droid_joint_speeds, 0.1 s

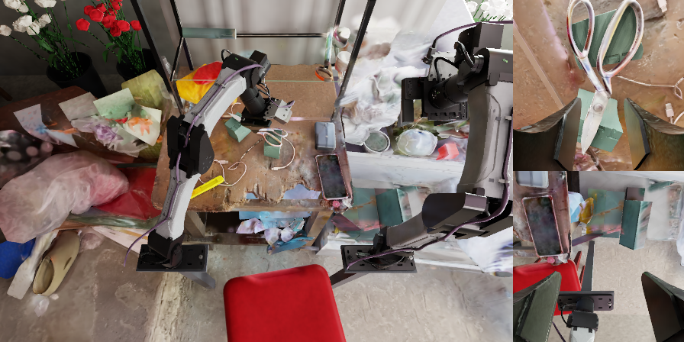R joints -11 87 110 -86 -4 -10, 281 -358 300, 46 -1 -89, 1 -100 1, 87. L joints -29 136 138 -84 22 83, 408 47 127, -6 -39 -92, -91 39 -11, 46. Camera -164 37 855, 48 2 -88, 1 -100 -2

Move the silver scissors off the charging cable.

[0.00, 0.00, 0.00, 0.00, 0.00, 0.00, 0.00, -0.01, -0.05, -0.28, 0.27, 0.00, -0.01, 0.48]
